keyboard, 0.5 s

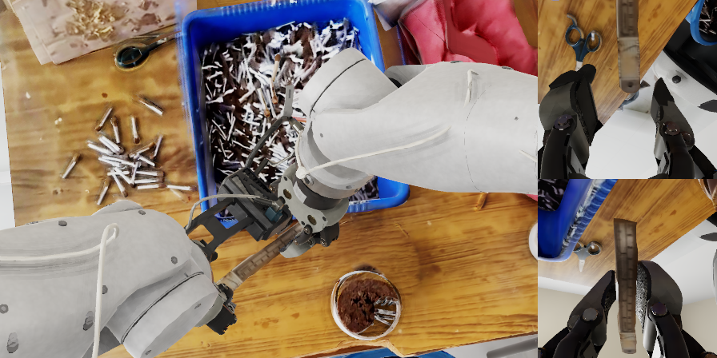R 25 835 205, -25 94 -23, 68 0 -73, 17. L -63 764 127, 13 98 13, 68 1 -73, 43. Camera 962, 0 95 31, 100 0 0

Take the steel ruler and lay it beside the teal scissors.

R> x17 L> d2 f13 w1 x1
